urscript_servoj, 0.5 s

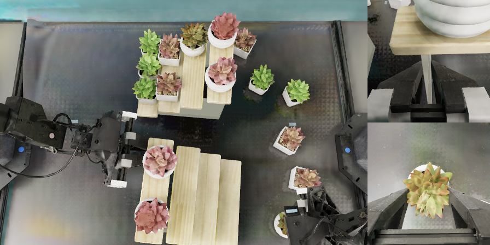R joints 46 -8 54 -23 32 56, -167 -240 60, -4 32 -95, 99 14 1, 42. L joints -4 1 59 3 -38 -1, -30 64 122, -8 -92 -39, -100 9 0, 7. Camera -166 21 811, 29 -2 -96, 1 -100 2
servoj([0.8065, -0.1447, 0.9368, -0.3990, 0.5503, 0.9803]) # right
rq_move(80) # right
servoj([-0.0619, 0.0092, 1.0376, 0.0552, -0.6575, -0.0222]) # left
rq_move(226) # left

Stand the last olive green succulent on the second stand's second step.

servoj([0.8061, -0.2301, 0.8881, -0.3307, 0.6759, 0.8952]) # right
rq_move(255) # right
rq_move(255) # left
